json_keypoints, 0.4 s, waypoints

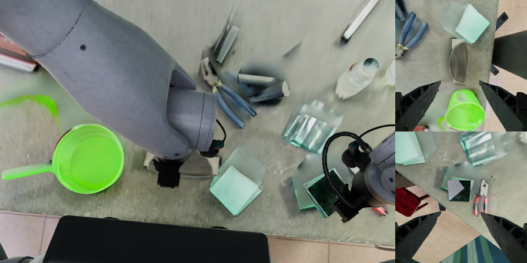R 153 -305 120, -11 -7 -99, 67 -75 -2, 78. L 198 48 123, -5 9 -100, -100 3 5, 77. Camera 93 -16 903, 19 2 -98, 9 -100 0
{"right": {"points": [166.7, -296.0, 239.0, 120.6, -268.2, 121.1, 185.7, -341.2, 119.0]}, "left": {"points": [203.9, 37.4, 242.7, 149.5, 49.4, 125.8, 246.8, 46.3, 120.9]}}

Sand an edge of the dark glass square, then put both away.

{"right": {"points": [175.0, -300.9, 252.9, 132.0, -271.3, 134.2, 197.0, -345.2, 133.0]}, "left": {"points": [205.3, 42.2, 252.7, 151.2, 53.9, 135.4, 249.4, 50.9, 131.0]}}
